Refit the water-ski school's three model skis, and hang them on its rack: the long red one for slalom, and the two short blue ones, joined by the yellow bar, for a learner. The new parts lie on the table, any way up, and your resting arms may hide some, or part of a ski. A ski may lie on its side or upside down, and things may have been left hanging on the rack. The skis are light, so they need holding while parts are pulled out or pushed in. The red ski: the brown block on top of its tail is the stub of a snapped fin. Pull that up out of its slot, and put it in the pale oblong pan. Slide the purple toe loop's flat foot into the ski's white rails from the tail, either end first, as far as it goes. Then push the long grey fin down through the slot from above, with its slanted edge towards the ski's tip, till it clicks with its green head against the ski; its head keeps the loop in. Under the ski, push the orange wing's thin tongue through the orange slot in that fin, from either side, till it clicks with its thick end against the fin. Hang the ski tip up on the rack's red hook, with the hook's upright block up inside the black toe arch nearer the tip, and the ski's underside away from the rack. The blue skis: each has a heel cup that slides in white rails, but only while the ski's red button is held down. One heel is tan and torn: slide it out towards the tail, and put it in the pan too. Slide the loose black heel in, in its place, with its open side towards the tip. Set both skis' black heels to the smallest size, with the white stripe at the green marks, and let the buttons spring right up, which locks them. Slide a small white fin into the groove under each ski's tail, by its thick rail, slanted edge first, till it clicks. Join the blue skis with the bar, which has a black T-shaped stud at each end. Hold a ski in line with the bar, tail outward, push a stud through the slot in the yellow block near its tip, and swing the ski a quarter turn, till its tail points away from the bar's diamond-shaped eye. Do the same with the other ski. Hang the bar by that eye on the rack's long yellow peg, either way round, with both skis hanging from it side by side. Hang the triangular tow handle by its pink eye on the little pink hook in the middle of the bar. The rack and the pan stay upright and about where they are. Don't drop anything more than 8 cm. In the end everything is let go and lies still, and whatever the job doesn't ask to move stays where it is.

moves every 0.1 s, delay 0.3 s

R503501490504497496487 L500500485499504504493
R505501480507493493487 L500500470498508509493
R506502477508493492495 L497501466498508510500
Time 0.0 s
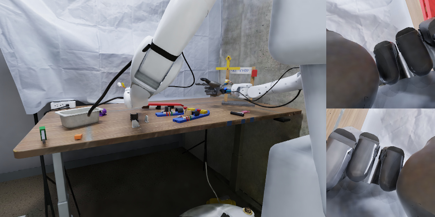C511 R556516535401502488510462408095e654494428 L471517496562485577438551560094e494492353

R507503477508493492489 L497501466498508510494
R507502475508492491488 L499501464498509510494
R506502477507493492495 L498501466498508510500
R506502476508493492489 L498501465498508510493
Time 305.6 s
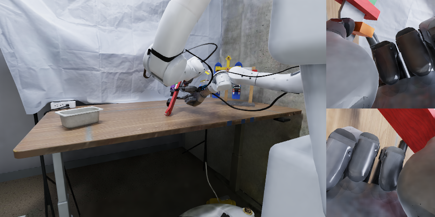C511 R518530504401511499491419442049e636502413 L530511518450557566526437574017e499492374

R496497497 L497506500
R496497497 L497505499
R496496496 L497505499
R496496496 L497505499
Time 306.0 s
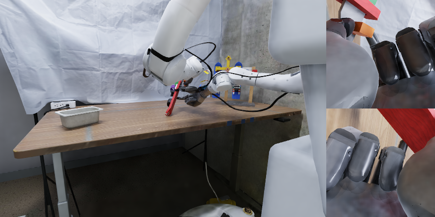C511 R518530505401511500491419442049e636502412 L531512519452558566526438574017e498492375

R496496497 L497505499
R496497497 L497505499
R496497497 L497505499
R496497497 L497505499
R496497497 L497505499
R496497497 L497505499
R496497497 L497505499
R497497497 L497505499
R497497497 L497505499
R497497497 L498505499
R497497498 L498505499
R498498498 L498505499
R498498498 L498505499
R499498499 L498504499
R499498499 L498504499
L499504499
L499504499
L500504499
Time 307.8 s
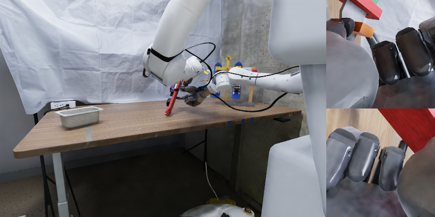C511 R517530504400510500492419442049e636502412 L530512519451558565526438574017e498492375

L500503499
L500503499
L500502499
hold
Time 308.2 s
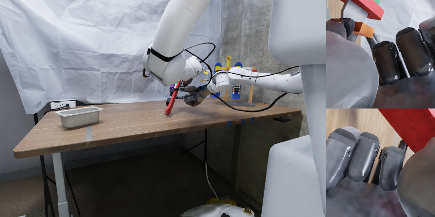C511 R517529504400510499493419442049e636502412 L530512519451558565526438574017e498491374

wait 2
L499500499500500500514
L499498498500500500511
L499498498500500500521
R502502502 L498495500501500501513
R502503502 L498494501502500501507
R502504501 L499492502
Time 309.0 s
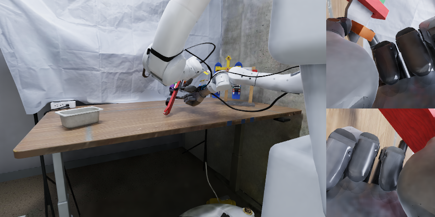C511 R517529503400509499493419442049e636502412 L530514518452559564526439575026e498492374

R502504501 L499492502
R502503501 L499492502
R501502500 L501484494
R500502499 L504475486
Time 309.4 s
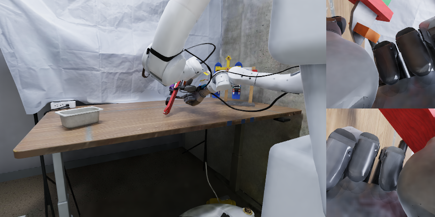C511 R517529503400509499493419442049e636502412 L530515517451559564526440575035e498492373

R500502499 L506472481
R500502499 L506472481
L504482489
L502490497
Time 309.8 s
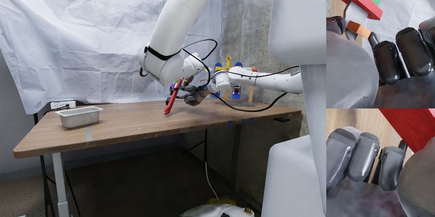C511 R517529504400509500493419442049e636502412 L531509514451559565526439575035e496491372

L499497500
L499497500
L499497501
L499497501
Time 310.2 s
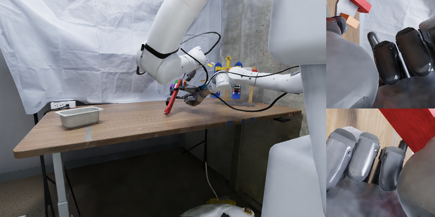C511 R517529504400509500493419442049e636502412 L532504510451558565526439575035e494491368

L499498501
L499498501
hold
R507492498499500499490 L487497492
R513484496497500498490 L475496484
R515480498 L472497483
R523490496497499499490 L475497484
R532503492495499497490 L476496483
R538509492494499496490 L473496482
R526504496496500498490 L482498488
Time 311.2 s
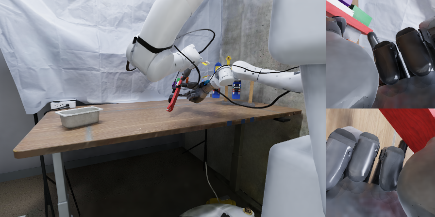C511 R521525502401511498492417445049e639502411 L524503505451558565526439575035e488488363

R526504496496499498490 L482498488
R531505492495499497490 L480497485
R538508492495499496490 L473496483
R526505496497499497490 L482498488
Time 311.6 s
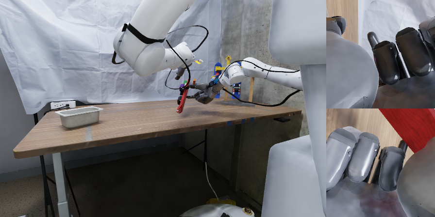C511 R533527499401515495489414451049e647502409 L516501499451558565526439574035e483484355

R526504495497499497490 L482498488
R531502493496498497490e514497493 L479498485
R538505492495497495490 L472497483
R527503496497498497490 L481498488
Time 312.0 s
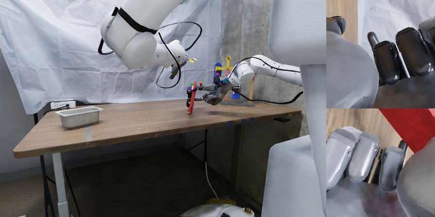C511 R544530496402519492486411456049e654501407 L508500494451558565526439574035e478480349

R527500496498498497490 L482498488
R531500492497496496490 L480497485
R539502492497496494490 L473497483
R527501497499498496490 L482498488
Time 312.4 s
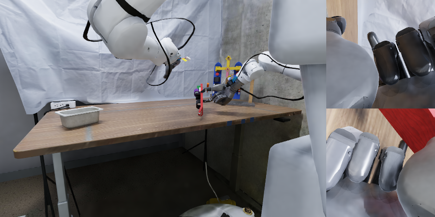C511 R555531493403523487484409461049e660499406 L500499489451558565526438574035e474473342

R527500496499497496490e527484507 L492500494
R531499492498494496490e535478510
R541500494498494493490
R528500496499496495490
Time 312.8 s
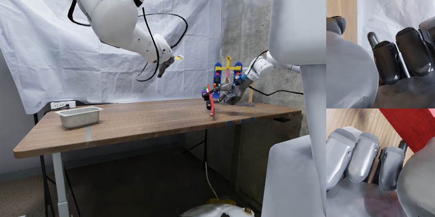C511 R566532490406527481481409464049e668495406 L492498484451558565526439574035e471467337

R526498495500495496490e529474507
R531496493500493496490e536465509
R541498494500492493490
R528499496500494495490
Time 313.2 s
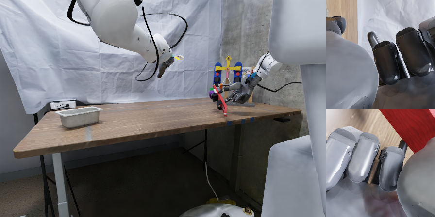C511 R578532487409532473479409465049e679487409 L492498484451558565526439574035e471467337

R527497496501493495490
R532494494502491495490
R539492495503490494490e527455501
R525495495501493496490e518468501
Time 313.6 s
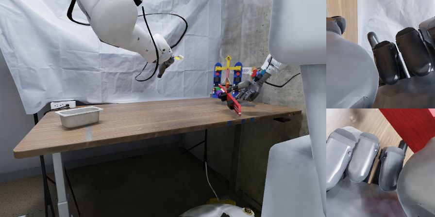C511 R589530484414537464477410463049e690475411 L492498484451558565526439574035e471467337

R526496495502492495490
R532493495503489495490
R534491497504489495490
R534491496504488495490
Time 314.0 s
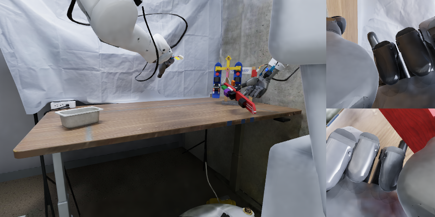C511 R600527482422543455477413457049e698462412 L492498484451558565526439574035e471467337

R535488496506486495490
R525491498505490496490
R523491498505490496490
R527487498507485496490
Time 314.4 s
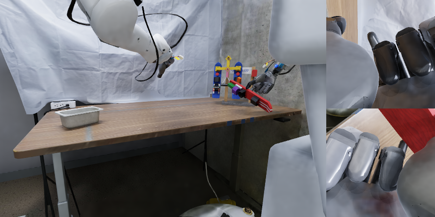C511 R612523480434550445480417448049e702452409 L492498484451558565526439574035e471467337

R530484502510484496490
R529484502510485496490e504495487
R526485502510485495490
R523485505511485496490
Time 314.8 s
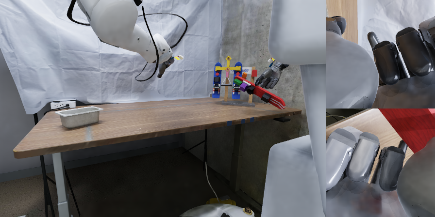C511 R622518480448560439487424437049e705446406 L492498484451558565526439574035e471467337

R520485507512486496490
R518486507512486496490
R516486508513486495490
R516486508513486495490
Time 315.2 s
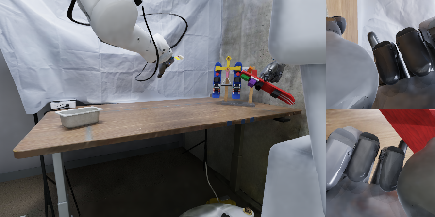C511 R631512481466572439498435424049e706444402 L492498484451558565526439574035e471467337

R515486508513486496490
R514487509513487496490e500505496
R513488510513488495490e499505497
R510487512514488495490
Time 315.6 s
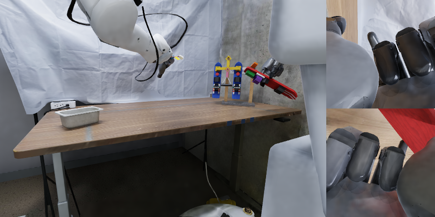C511 R637507483484584448512449415049e707443400 L492498484451558565526439574035e471467337

R508488513515488494490
R507490513515488494490
R505491512515488494490
R504491512515489493490
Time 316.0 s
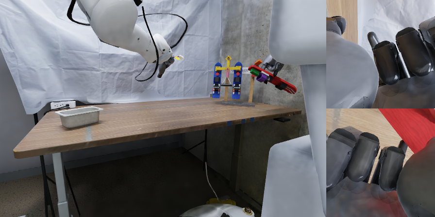C511 R642503486500593462525463410049e707444399 L492498484451558565526439574035e471467337

R504491513515489493490
R503490512515488494490
R503491512515488494490
R503492512515489493490
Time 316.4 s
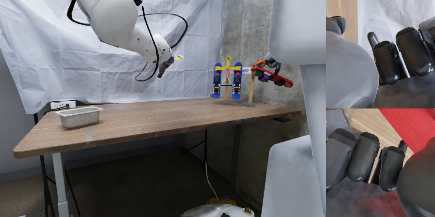C511 R644500491515597483537479410049e707444399 L492498484451558565526439574035e471467337

R502493512515490492490
R501493513515490492490e498511497
R500495513515491492490e497513496
R498496514515491492490
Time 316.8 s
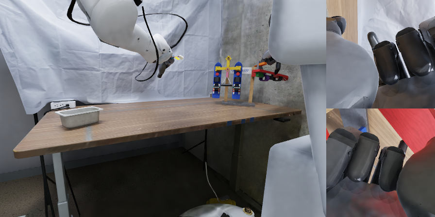C511 R646498495526596506550492414049e707445397 L492498484451558565526439574035e471467337

R497497513515491492490
R497498512515492491490
R497499512515492491490
R496499512516492491490
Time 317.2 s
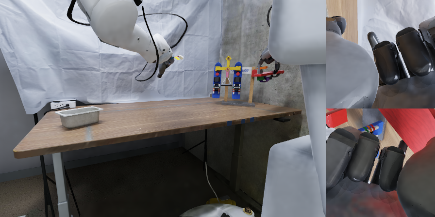C511 R647497501536588530561502421049e706449396 L492498484451558565526439574035e471467337

R497500512515492491490
R496500511515492491490
R496500511515492491490
R496500511515492492490
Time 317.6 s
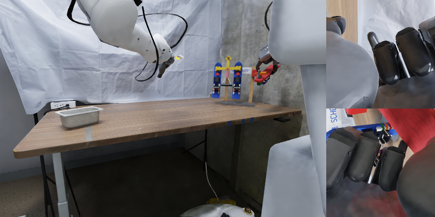C511 R648497507544573553570509429049e705453393 L492498484451558565526439574035e471467337

R496502512515493491490e494515488
R496504512515494491490e494514489
R494505512515494491490
R495506512515495490490
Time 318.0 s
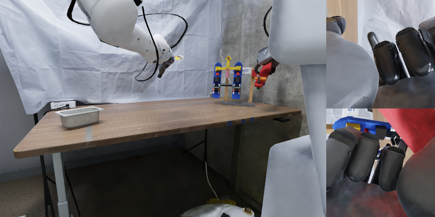C511 R648497512546552571579512440049e703457389 L492498484451558565526439574035e471467337

R495509511514495490490
R494510511514495490490
R496511512515496490490
R496511512515496490490
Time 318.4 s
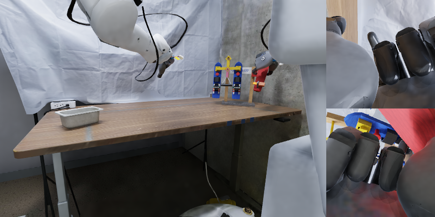C511 R647499518547527584585512449049e701461385 L492498484451558565526439574035e471467337

R496511512514496490490
R496510513515496489490
R497507508509497494490
R498507507507497495490
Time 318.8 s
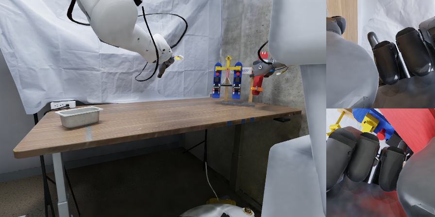C511 R646502523544501590589508456049e700464386 L492498484451558565526439574035e471467337

R499502510510497493490
R499504510510498493490
R499503506505499497490
R498501506505499497490
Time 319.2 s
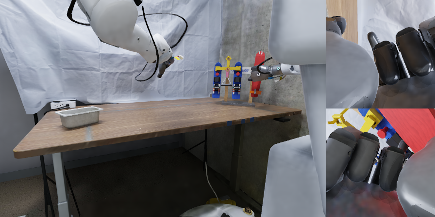C511 R645505527539483590592504461049e699467388 L492498484451558565526439574035e471467337

R498499507507498496490
R499502508508498495490
R500502508508498495490
R499501506506498497490e502495516
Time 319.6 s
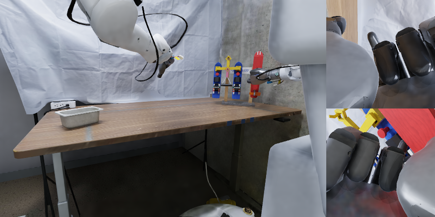C511 R645506529536472589593501463049e697469391 L492498484451558565526439574035e471467337

R499500503e504492512
R498499501
hold
hold
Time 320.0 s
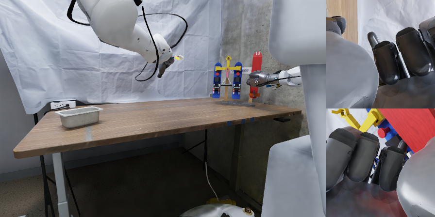C511 R645507531532462587594499465049e697470395 L492498484451558565526439574035e471467337

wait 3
R504498509
R508498518
R507496515
R504496513500501500490e502494514
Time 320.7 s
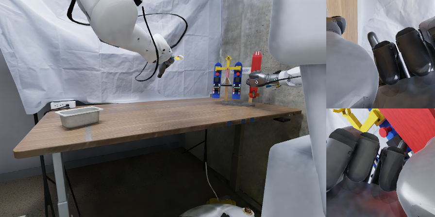C511 R645507532531462587594499466049e697469397 L492498484451558565526439574035e471467337

R504498513e502493515
R503497511
R501500508
R501502506
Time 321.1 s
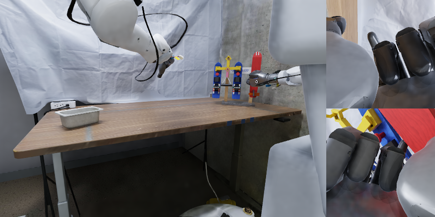C511 R648507537532463587594499465049e697468401 L492498484451558565526439574035e471467337

R501504504
R500506502
R499506501e500498507
R499506501e500497507
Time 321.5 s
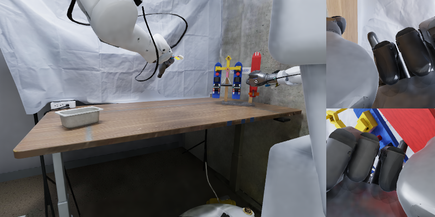C511 R649507540532463587594499465049e697468404 L492498484451558565526439574035e471467337

R499506501
R499506500
R500504500
hold
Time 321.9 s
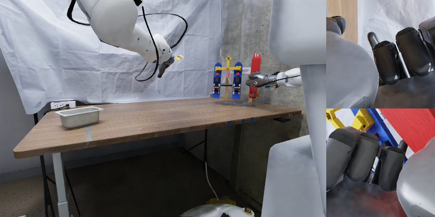C511 R649509541532462587594499465049e696468405 L492498484451558565526439574035e471467337

hold
hold
R499506500
R499510500
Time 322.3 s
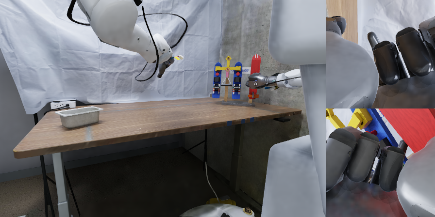C511 R649510541532462587594499465049e696468406 L492498484451558565526439574035e471467337

R500511500
R500508500
R499508500e499499507
R499508500e499498508
R500508500
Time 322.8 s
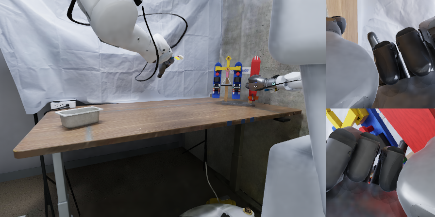C511 R649514540532462587594499465049e695470406 L492498484451558565526439574035e471467337

R500506500
R500506501
R499504500
R499502500
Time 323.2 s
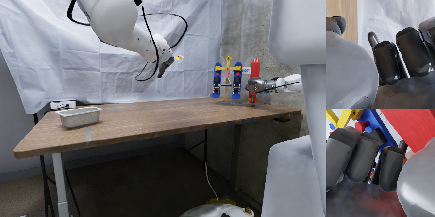C511 R649517540532462587594499465049e694470408 L492498484451558565526439574035e471467337

R500502499
R500502499
R500502499
R500502499
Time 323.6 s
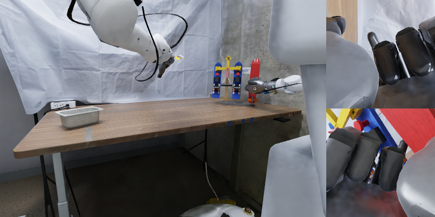C511 R649517541532462587594499465049e694471408 L492498484451558565526439574035e471467337

R500502500
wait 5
R500501499500500500523
R500501499500500500523
R500501500500500500521
R500499500500500500505
hold
hold
